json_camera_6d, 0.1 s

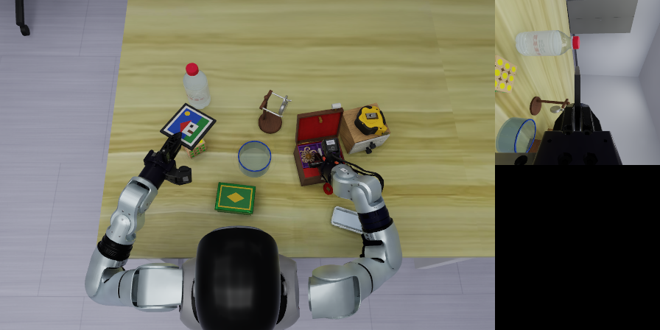R 187 -25 984, -12 -41 90, -99 15 -6, 19. L -152 -61 856, 41 -77 48, 9 -49 -87, 6. Camera 975, 2 -35 -94
{"right": {"position": [0.187, -0.025, 0.984], "rotation": [0.111, 0.898, 0.426, -0.986, 0.153, -0.065], "gripper": 0.019}, "left": {"position": [-0.152, -0.061, 0.856], "rotation": [-0.907, -0.401, 0.128, 0.094, -0.489, -0.867], "gripper": 0.006}}

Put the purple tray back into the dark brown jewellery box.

{"right": {"position": [0.186, -0.028, 0.961], "rotation": [0.110, 0.895, 0.432, -0.984, 0.158, -0.077], "gripper": 0.020}, "left": {"position": [-0.151, -0.061, 0.856], "rotation": [-0.907, -0.402, 0.128, 0.094, -0.488, -0.868], "gripper": 0.000}}
